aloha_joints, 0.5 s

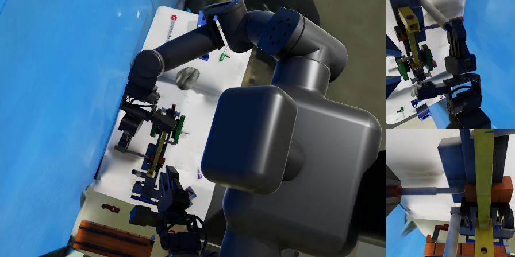R joints -32 -30 55 -81 70 -42 17, 387 24 53, 15 75 -65, -2 66 75, 15. L joints 36 61 -22 -140 73 12 11, 213 66 159, 46 -73 -50, -33 -66 67, 27. Camera 124 99 1150, 6 -18 -98, -95 -32 0
[0.623, 1.058, -0.392, -2.451, 1.266, 0.212, 0.187, 0.25, -0.559, -0.518, 0.958, -1.406, 1.214, -0.725, 0.303, 0.14]

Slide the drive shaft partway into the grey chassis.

[0.623, 1.058, -0.392, -2.451, 1.266, 0.212, 0.187, 0.27, -0.530, -0.536, 0.955, -1.449, 1.209, -0.710, 0.315, 0.00]
